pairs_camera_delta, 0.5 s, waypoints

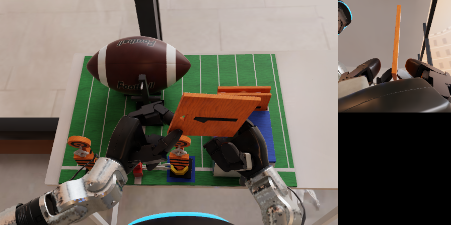R 91 31 563, -57 -33 -75, -7 -89 45, 38, tips -14 60 129, -15 107 127, -48 44 59. L 17 28 547, 96 -15 -24, 0 -85 53, 5, tips 6 82 120, 7 94 126, 47 44 55. Camera 757, -5 -52 -85

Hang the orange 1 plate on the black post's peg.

R: position x=+32 y=+12 z=+18 rotation rx=-1.6 ry=+5.3 rz=+2.7 grip=+6 index index_x=+0 index_y=+0 index_z=+0 middle middle_x=+0 middle_y=+0 middle_z=+0 | L: position x=-1 y=-1 z=+2 rotation rx=+0.1 ry=-0.4 rz=+0.2 grip=-5 index index_x=+0 index_y=+0 index_z=+0
